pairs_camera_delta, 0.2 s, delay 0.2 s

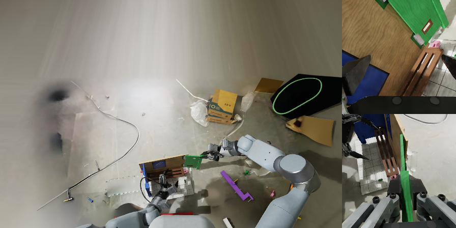R 174 243 1370, -69 30 66, 7 -88 48, 12. L 13 364 1430, 40 -55 73, 58 77 27, 100. Camera 1564, -2 -50 -87

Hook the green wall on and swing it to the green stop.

R: position x=-4 y=+15 z=-8 rotation rx=+0.2 ry=+4.8 rz=+8.7 grip=-12 | L: position x=+0 y=+0 z=+0 rotation rx=+0.0 ry=+0.0 rz=+0.0 grip=+1
